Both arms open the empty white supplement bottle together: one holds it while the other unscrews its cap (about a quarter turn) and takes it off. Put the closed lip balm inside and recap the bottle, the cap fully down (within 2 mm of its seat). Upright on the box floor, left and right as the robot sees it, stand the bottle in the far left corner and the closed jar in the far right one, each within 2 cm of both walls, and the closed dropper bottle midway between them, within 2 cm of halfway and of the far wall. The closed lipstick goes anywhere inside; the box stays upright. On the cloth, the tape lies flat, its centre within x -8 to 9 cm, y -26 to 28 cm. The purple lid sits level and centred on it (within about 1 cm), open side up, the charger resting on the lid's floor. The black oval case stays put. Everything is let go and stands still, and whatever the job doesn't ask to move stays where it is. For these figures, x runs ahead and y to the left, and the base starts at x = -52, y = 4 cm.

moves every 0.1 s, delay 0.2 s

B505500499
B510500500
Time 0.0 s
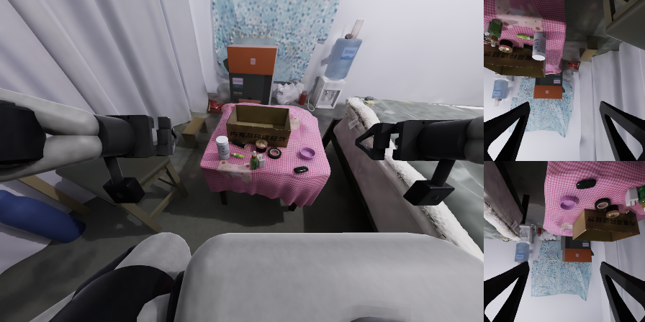C546 R576554315500564577400501500089e612565221 L451550316504561579400503503089e415565223

B514500500
B518500500
B518500500
B519500500
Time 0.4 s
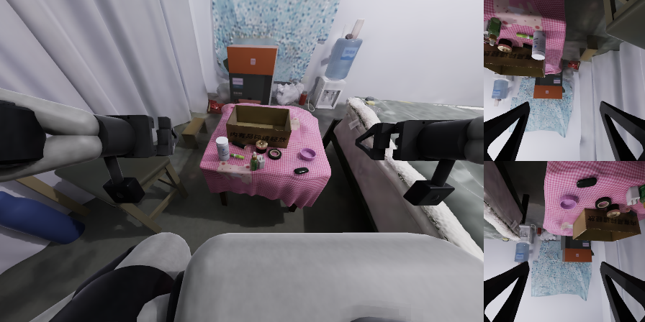C546 R576554316500564577400501500089e612565222 L451550317504561579400503503089e415565223

B519500500
B519500500
B519500500
B519500500
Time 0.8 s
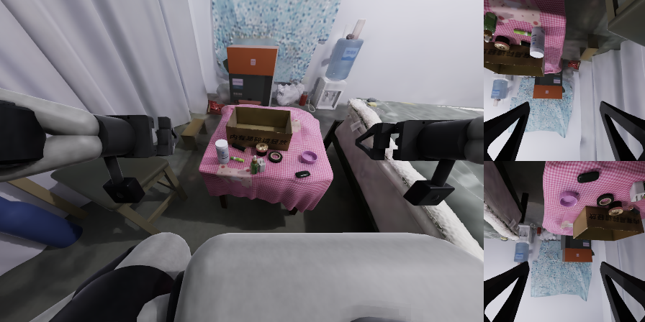C546 R575553314500564577400501499089e611564220 L450549314504561579400503503089e413564221

B519500500
B519500500
B518500500
B518500500
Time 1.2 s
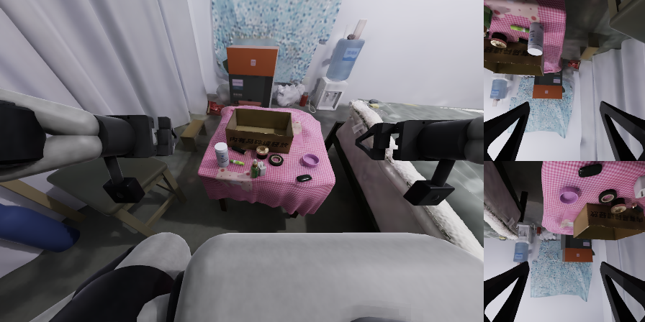C546 R576554319499564577400501498089e614565226 L451550318503561579400503501089e416565224

B518500500
B519500500
B519500500
B519500500
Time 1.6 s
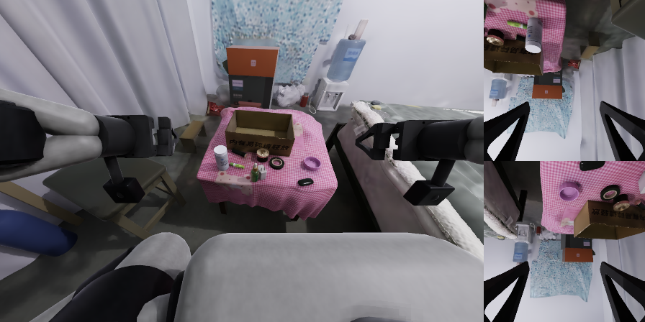C546 R578552318499564577400501498089e615563225 L453548318503561579400503502089e417563224

B519500500
B519500500
B519500500
B519500500
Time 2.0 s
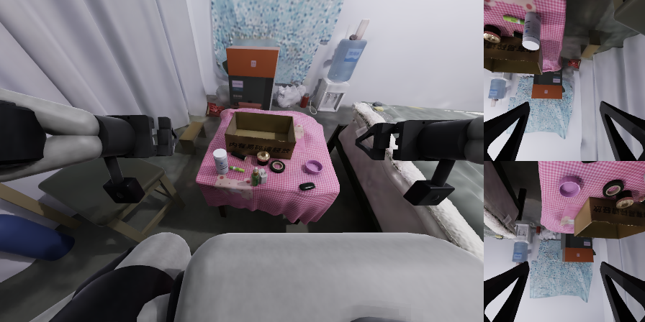C546 R578553317499564577400501499089e615564223 L453549316503561579400503502089e417565223

B519500500
B518500500
B518500500
B518500500
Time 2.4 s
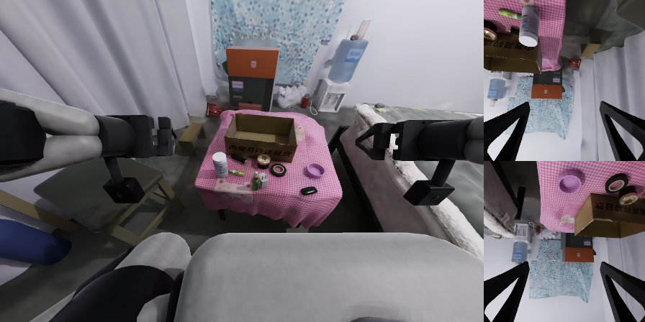C545 R580551316499564577400501498089e617562223 L455547315503561579400503501089e419562221

B519500500
B519500500
B519500500
B519499500
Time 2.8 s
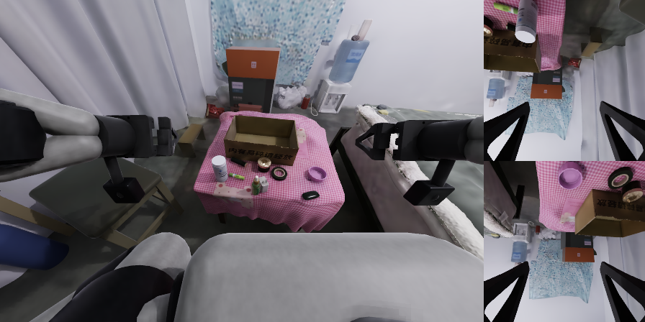C547 R577554319500564577400501499089e614565225 L452550319503561579400503502089e416565226

B519499500
B514500500
B509500500
hold
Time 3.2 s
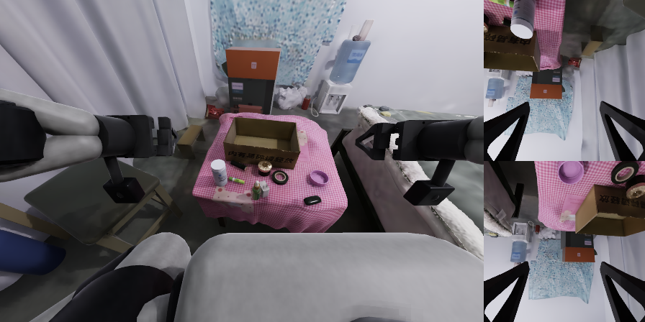C546 R577553318500564577400501500089e613564224 L452549319504561579400503503089e415564225

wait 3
Re500500501
R500500502e501500502
R501500505500500501500e501499503
R501499508500500502500e502499505
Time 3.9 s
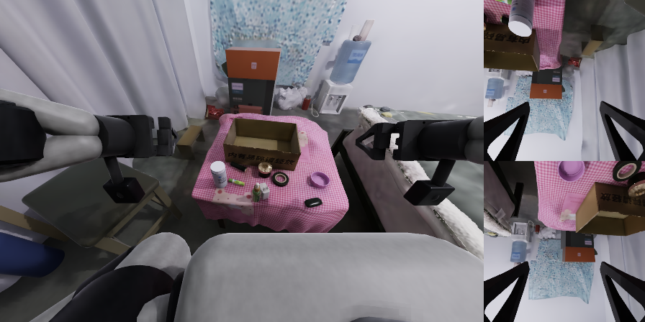C546 R582551312499564577400500499089e618562219 L456547312504561579400503502089e420563219

R501499511500501503500e503499507
R500499514501501503500e504499509
R501499516501500503500e504499510
R501499517501500504500e505499512
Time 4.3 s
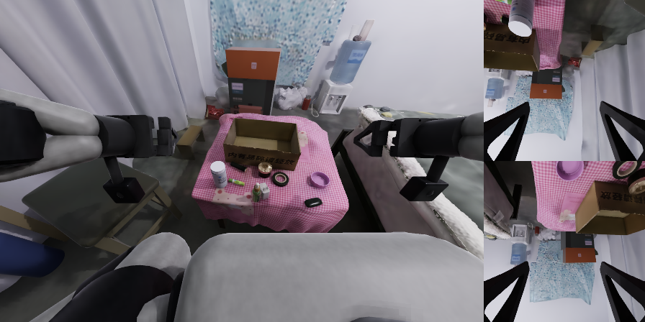C546 R583552316498564577400496501089e619562221 L456547312504561579400503502089e420563219

R500499519501500504500e505498513
R500498521501501504500e505497515
R499499523501500504500e506497516
R498498525502500504500e506496517
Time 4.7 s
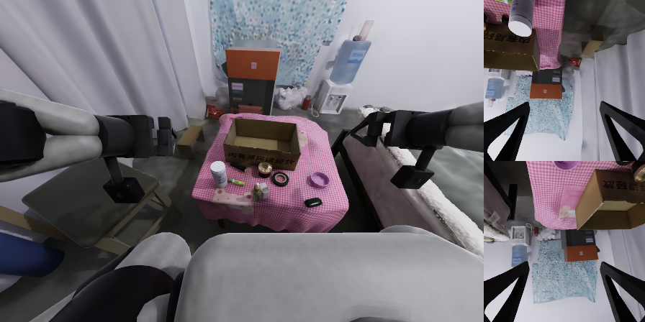C546 R584552323495564577401490502089e621562226 L456547312504561579400503502089e420563219

R497498526502500504500e506495517
R496498526501500504500e506494518
R495499527501500504500e506493519
R494498528502500503500e505493519
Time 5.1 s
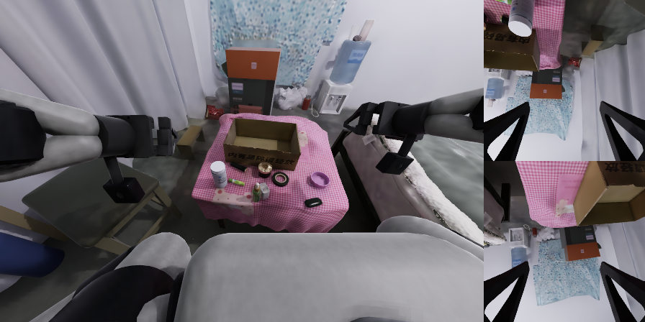C546 R584553333491563577402483503089e623561232 L456547312504561579400503502089e420563219

R493498528503499503500e505492519
R492497528503499503500e505491519
R491497528503499503500e505489520
R489497528503499502500e504488520
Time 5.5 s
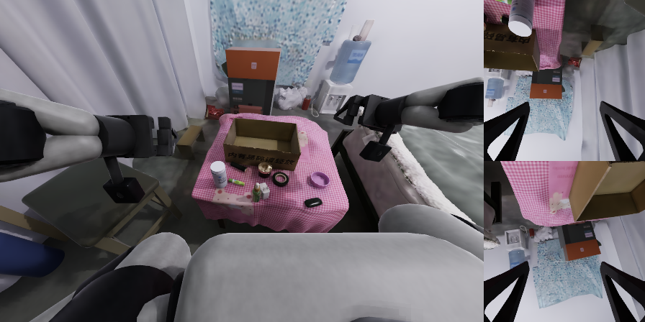C546 R582555345488561578403477503089e625559240 L456547312504561579400503502089e420563219

R487497527503498501500e504486520
R486497525504498500500e503485519
R486496524504498500500e503484518
R484497523504497500500e502484517
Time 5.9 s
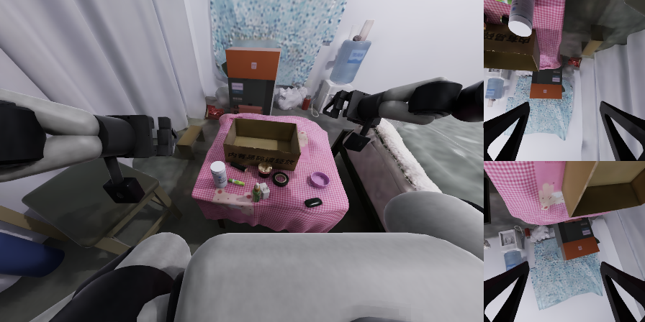C546 R578556356485558580404474501089e626555247 L456547312504561579400503502089e420563219

R484496521505497499500e501483517
R483494519506497499500e501482515
R481496516505497499500e500480514
R481496513505496498500e500480512
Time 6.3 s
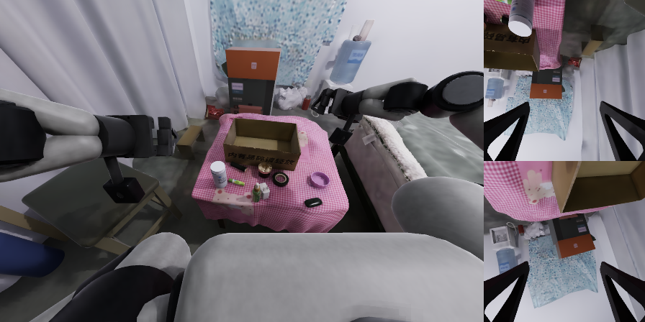C546 R571557364482554582404473496089e627549253 L456547312504561579400503502089e420563219

R481494511506495497500e499479511
R481495509506495497500e499479509
R480496506506495497500e498479507
R480495503507494497500e498479505
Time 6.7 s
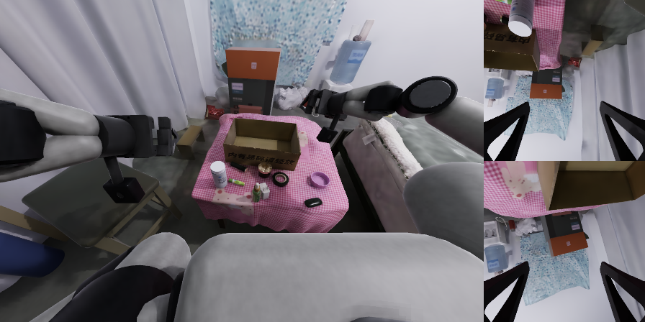C546 R564559369478551583404475490089e626542258 L456547312504561579400503502089e420563219

R480494500507494497500e498479503
R481495497507494497500e498479502
R481496494507493496500e497479500
R481496492507492496500e497479499
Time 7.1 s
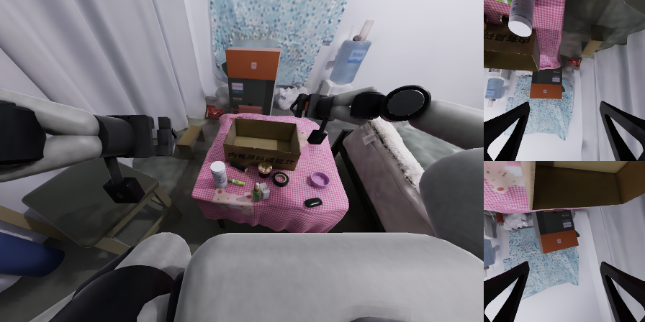C546 R556560369473545585404480480089e626535260 L456547312504561579400503502089e420563219

R481496489507492497500e497480497
R482495487507493497500e497480496
R483496485506493497500e496481495
R483496483506492497500e496482493
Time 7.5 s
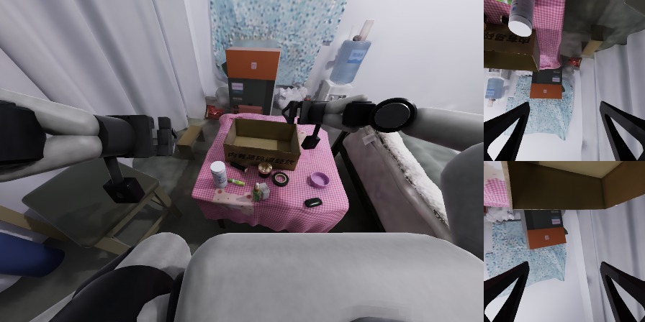C546 R548561364466540585406486469089e624528259 L456547312504561579400503502089e420563219

R484495482507491498500e496483492
R485497479506491498500e496484491
R486497478506492498500e496484490
R486497478505493498500e496485490
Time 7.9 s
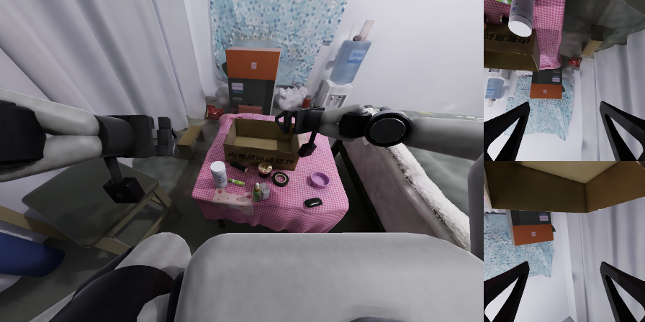C546 R541562357457536583410490457089e623522257 L456547312504561579400503502089e420563219

R487497477505492499500e496487490
R488495477505492499500e497488489
R489498477504493499500e497489489
R489497477504493499500e497489490
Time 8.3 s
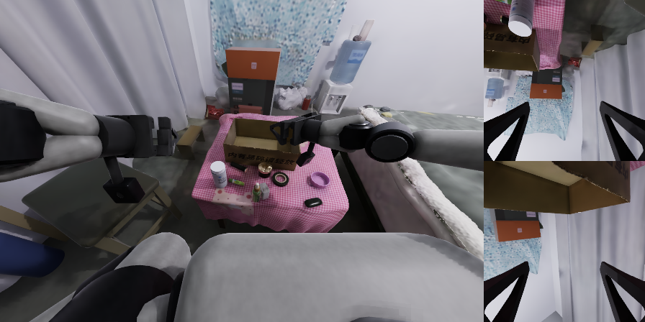C546 R535563347449532580415494448089e621517253 L456547312504561579400503502089e420563219

R490497478504493499500e497490490
R491496479504494500500e497491490
R491497480504494500500e497492491
R492497481503495500500e498493491
